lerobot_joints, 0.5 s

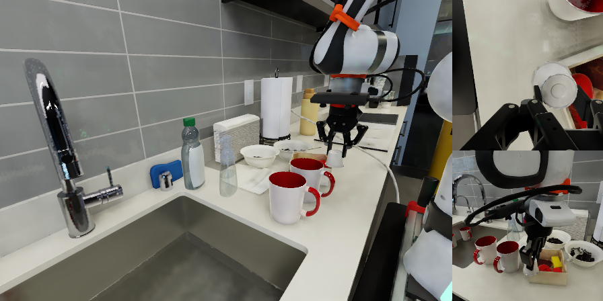R joints -36 -11 -6 -158 7 139 45, 274 -223 276, -1 14 -99, 100 -4 -2, 40. Camera 94 462 519, 64 -69 -33, -74 -67 -4
{"j1.pos": -35.7, "j2.pos": -11.0, "j3.pos": -6.1, "j4.pos": -158.0, "j5.pos": 6.5, "j6.pos": 139.4, "j7.pos": 45.2, "grip.pos": 45}

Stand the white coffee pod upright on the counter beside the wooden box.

{"j1.pos": -37.3, "j2.pos": -10.6, "j3.pos": -10.8, "j4.pos": -165.2, "j5.pos": 3.3, "j6.pos": 148.3, "j7.pos": 28.9, "grip.pos": 0}
